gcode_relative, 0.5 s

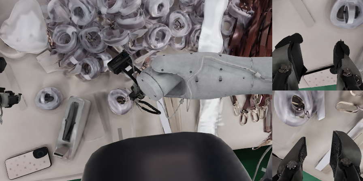R 349 -27 143, 10 22 -97, 56 -82 -13, 32. L 378 375 164, 24 -3 -97, -18 -98 -1, 38. Camera 184 2 1007, 19 -3 -98, -14 -99 0

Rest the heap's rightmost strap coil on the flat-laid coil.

T1 G91 G1 X0.3 Y-20.2 Z28.4 A-0.1 B0.0 C-0.1 S31.9
T2 G91 G1 X0.0 Y0.0 Z0.0 A0.0 B0.0 C0.0 S38.7
